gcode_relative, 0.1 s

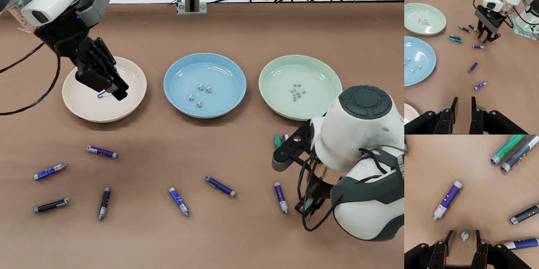R 371 -241 12, 0 0 -100, 70 -72 0, 40. L 520 137 213, -27 -58 -77, -94 0 34, 25. Camera -8 -2 854, 55 -1 -83, -1 -100 1

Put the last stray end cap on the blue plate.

T1 G91 G1 X0.0 Y0.0 Z0.0 A0.0 B0.0 C0.0 S39.7
T2 G91 G1 X0.0 Y0.0 Z0.0 A0.0 B0.0 C0.0 S25.4
